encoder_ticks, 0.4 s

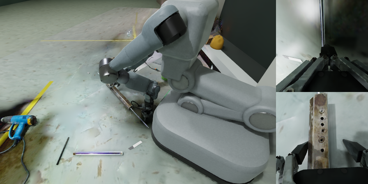R joints -20 87 -52 36 106 -2 39, 603 -61 17, 49 -7 -87, -32 -94 -10, 82. L joints 15 -71 101 -94 -131 4 -70, 113 145 17, -5 32 -95, -38 -88 -28, 0. Camera -209 740 877, 42 -65 -63, -84 -55 0
1821,3034,1455,2461,3249,2025,2495,82,2216,1236,3195,984,558,2093,1255,0

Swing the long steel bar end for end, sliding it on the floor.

1817,3034,1475,2451,3272,2034,2538,79,2186,1272,3235,970,598,2119,1268,0
